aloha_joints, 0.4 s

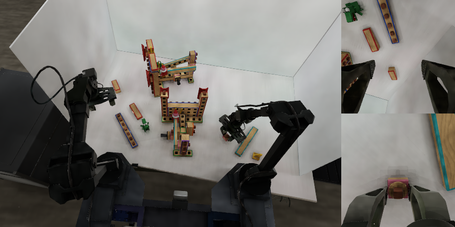R joints 10 10 52 1 27 63, 241 -236 32, -1 0 -100, -81 -59 1, 30. L joints 15 -29 40 -3 67 -5, 240 344 261, 21 2 -98, -34 94 -5, 67. Camera -197 31 996, 50 3 -87, 7 -100 1
[0.257, -0.511, 0.693, -0.052, 1.174, -0.087, 0.99, 0.180, 0.176, 0.914, 0.024, 0.470, 1.101, 0.45]

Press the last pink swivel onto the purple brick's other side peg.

[0.182, -0.502, 0.712, -0.076, 1.151, -0.229, 1.00, 0.187, 0.083, 0.853, 0.025, 0.576, 1.090, 0.00]
